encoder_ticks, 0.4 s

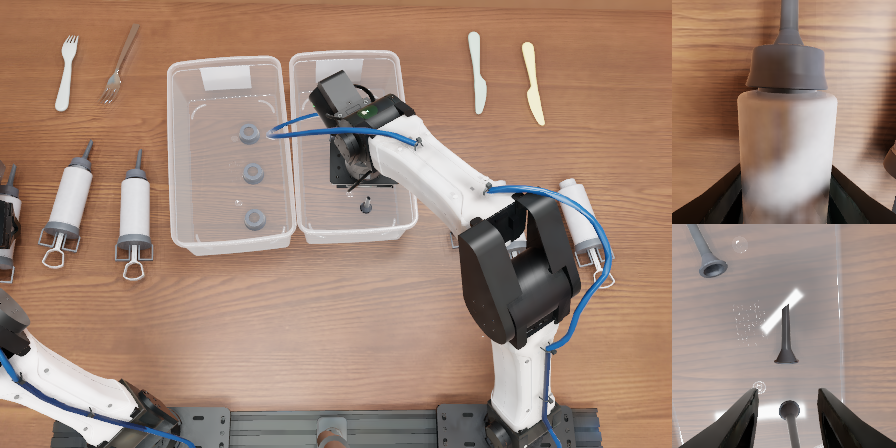R joints 33 121 93 -53 11 31, 389 -50 60, 23 -9 -97, -2 -100 9, 38. L joints 46 115 77 -43 9 45, 299 516 37, 23 0 -97, -1 -100 -1, 43. Camera 22 35 892, 32 -4 -95, -1 -100 4
2420,3426,3103,1444,2178,2406,38,2573,3353,2927,1555,2150,2563,43

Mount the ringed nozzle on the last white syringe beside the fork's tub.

2420,3426,3103,1444,2178,2406,37,2556,3386,2938,1556,2131,2552,36
